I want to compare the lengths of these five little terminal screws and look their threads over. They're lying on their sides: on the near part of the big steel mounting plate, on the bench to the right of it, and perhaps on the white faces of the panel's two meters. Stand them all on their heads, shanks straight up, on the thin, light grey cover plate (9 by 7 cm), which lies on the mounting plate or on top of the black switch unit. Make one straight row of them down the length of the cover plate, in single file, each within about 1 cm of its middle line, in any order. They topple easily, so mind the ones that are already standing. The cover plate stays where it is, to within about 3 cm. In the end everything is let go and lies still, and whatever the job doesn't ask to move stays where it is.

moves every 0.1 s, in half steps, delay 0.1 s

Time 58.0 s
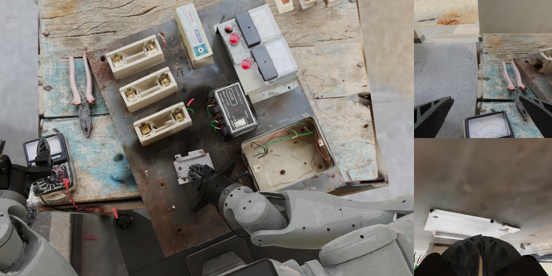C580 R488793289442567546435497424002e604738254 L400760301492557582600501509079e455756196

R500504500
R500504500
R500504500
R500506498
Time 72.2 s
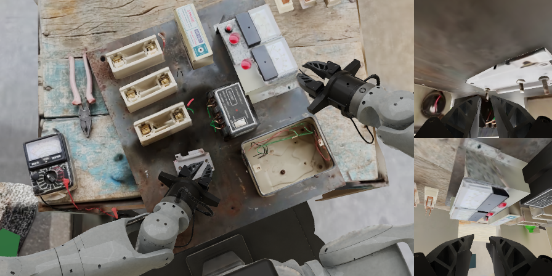C580 R550757340440557556429496429020e620658265 L499790291537564567410507543011e406717223

L492470490500498498509
L492472490499496496509
L474472490492480480506
L460470488486464464500
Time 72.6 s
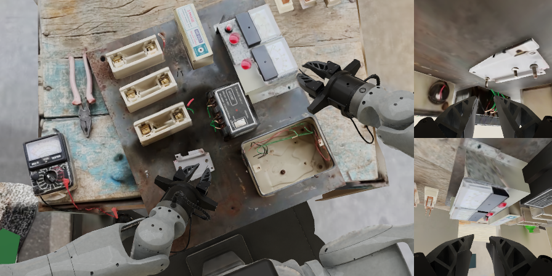C580 R550757340440557556429496429020e620658265 L496784289537563568408514537020e402714217

L446478485477450447500
L442480484474442436500
L442488486470438434500
L452494485471438432500
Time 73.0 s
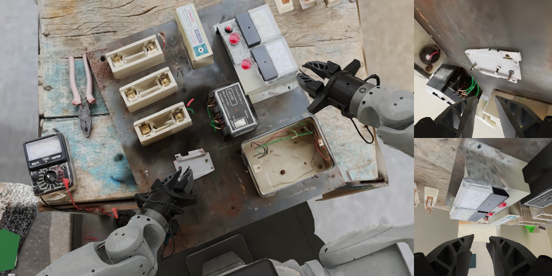C580 R550757340440557556429496429020e620658265 L483781286536560571424563486020e398710201

L460498487471438432500
L466504486469440431500
L474506488469440431500
L476510488469440431500
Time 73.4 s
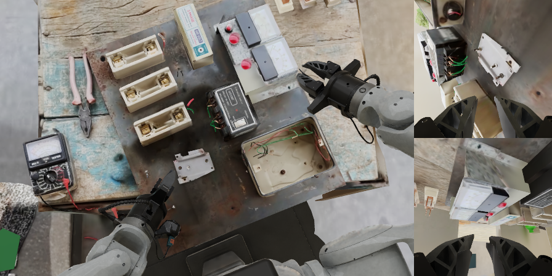C580 R550757340440557556429496429020e620658265 L478781283534559573473581448020e398708193

L478512487471440432500e509508461
L474514488470438434500e509508463
L477514486473434432500
L476512488474434434500
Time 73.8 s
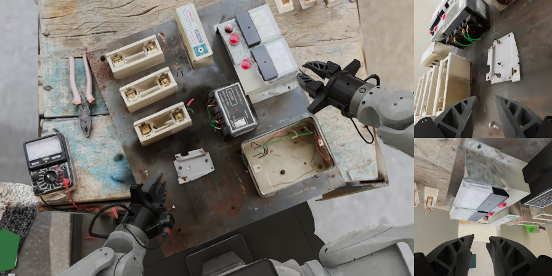C580 R550757340440557556429496429020e620658265 L472784281528558577551559437020e400710186

L477514484478432435500
L472510487484426439500
L478512487489426442500
L480510489492428447500
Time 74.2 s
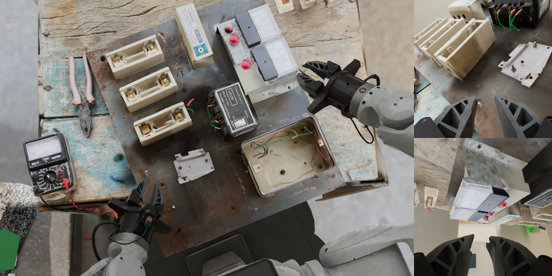C580 R550757340440557556429496429020e620658265 L465786279509557581595519475020e403714182

L486522499494444457500
L491526512499458467500e531550491
L494528517500476484500e526542494
L496528516499492496500
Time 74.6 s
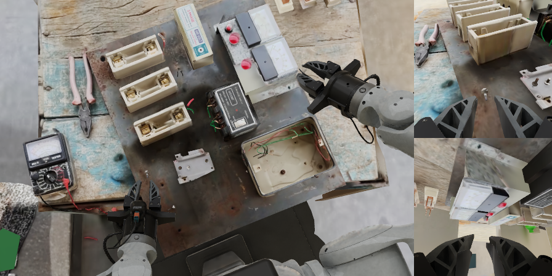C580 R550757340440557556429496429020e620658265 L463790281499557582600500500020e406720181

L499514512
L501504504
L503498503
L503498503
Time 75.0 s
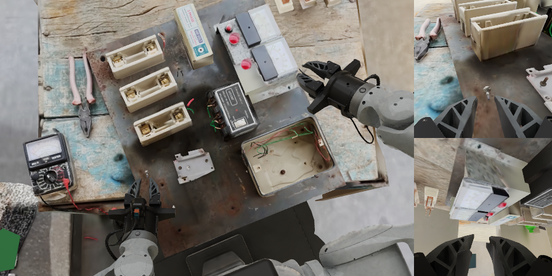C580 R550757340440557556429496429020e620658265 L463792282499557582600500501020e408724182

L503498503
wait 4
L501502504500496500500
L502504509500492500500
L502506509500492500500
L501510506500494500500
L499512504
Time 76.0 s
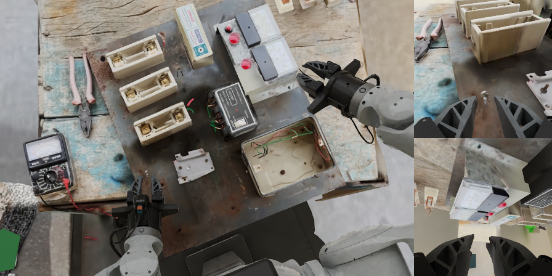C580 R550757340440557556429496429020e620658265 L464793284495557582600500506020e410727183

L497512503500496500500
L498510501
L500508502
L498506500
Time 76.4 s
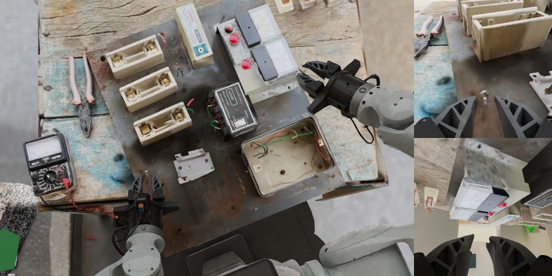C580 R550757340440557556429496429020e620658265 L464795285494557582600500507020e411728184

L498506500
L498506500
L500508498
L500500500
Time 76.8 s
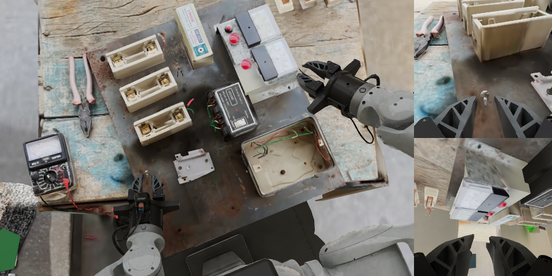C580 R550757340440557556429496429020e620658265 L463795285494556582600499508020e411729184

L500500500
hold
hold
hold
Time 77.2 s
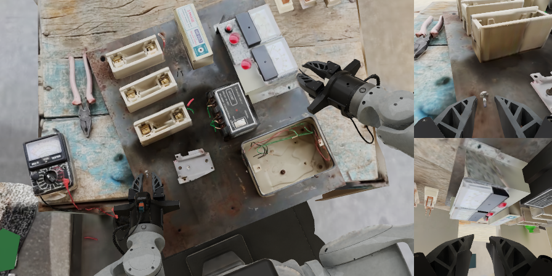C580 R550757340440557556429496429020e620658265 L464795285494557582600500508020e411729184

L500502498500500500494
L500502500500500500494
L498500500500500500490
L498500500500500500492
L500500500500500500494
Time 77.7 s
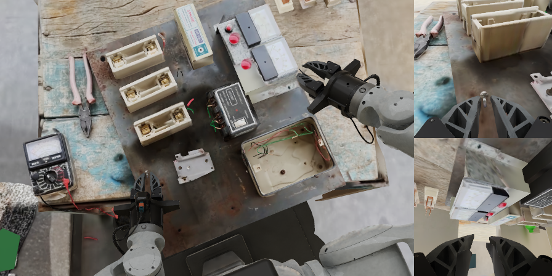C580 R550757340440557556429496429020e620658265 L464795285494557582600499508006e411729184

L500500500500500500495
hold
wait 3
L500490500500500500504
L500480500
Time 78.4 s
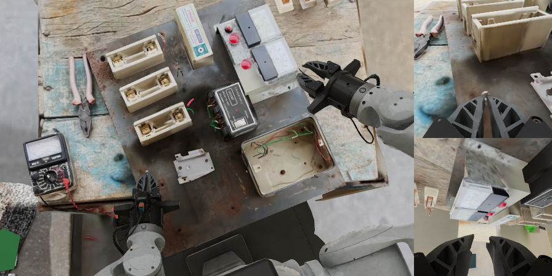C580 R550757340440557556429496429020e620658265 L464795285494557582600500507002e411728184

L500462500
L500450502
L499454504
L499464504
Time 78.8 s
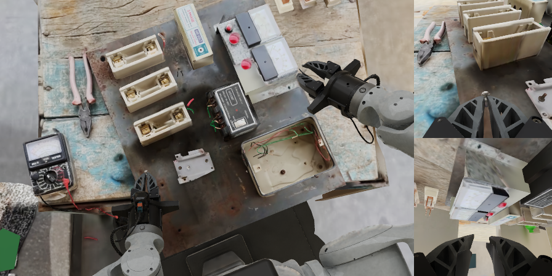C580 R550757340440557556429496429020e620658265 L464787285494557582600499508002e410726183

L500482502
L500492502
hold
hold
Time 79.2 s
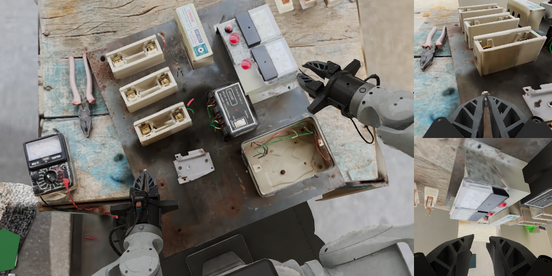C580 R550757340440557556429496429020e620658265 L464785285494557582600499508002e409725183

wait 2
L501496502503506507500
L505496503503512515500
L513500505501526529500
L521500509503538542500
L524500510506552555500
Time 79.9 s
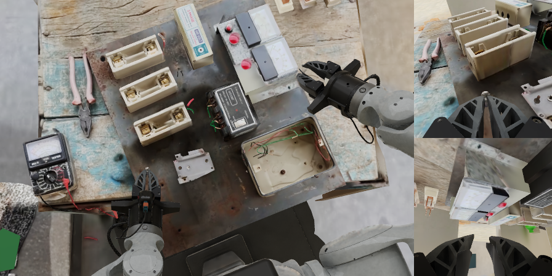C580 R550757340440557556429496429020e620658265 L466784287497554584597521490002e408724185

L529502509508562563500
L528504504509564568500
L530502503511566568500
L530500503513568567500
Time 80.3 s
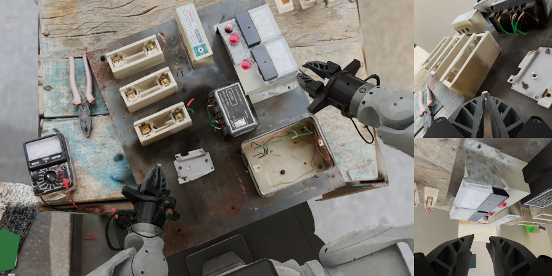C580 R550757340440557556429496429020e620658265 L473783288514550586560565453002e404720190

L528498502516568565500e481472518
L526498502520568564500e486474517
L526500502522566563500
L526502504524566565500
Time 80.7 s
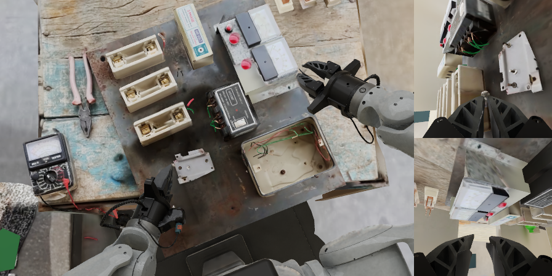C580 R550757340440557556429496429020e620658265 L480782288533548581494587450002e401715195

L528500504526566566500
L527500506528564564500
L527502506531564563500
L525504506531566563500
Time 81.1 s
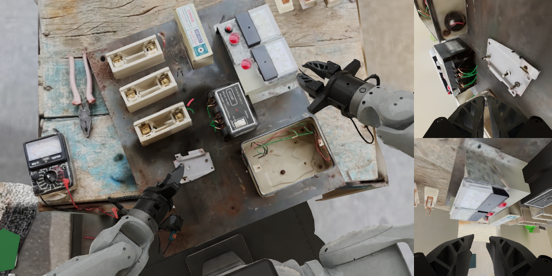C580 R550757340440557556429496429020e620658265 L486782289547552571436576487002e399710202

L525506508530566565500
L524506512533566563500e502496537
L524506510533566561500e505498540
L520508513532564557500
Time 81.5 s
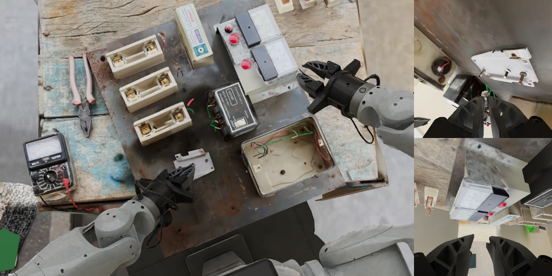C580 R550757340440557556429496429020e620658265 L492784290554561559416535541002e399708211

L522510511533566553500
L517522508527554541500
L513532505519540531500
L506534501510522519500
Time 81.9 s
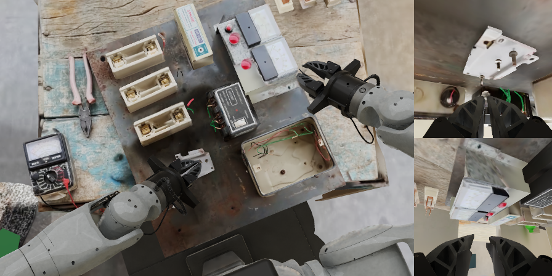C580 R550757340440557556429496429020e620658265 L496788291555567550435498576002e400707220

L502530500503508507500
L498520500
L500510498
L502504499
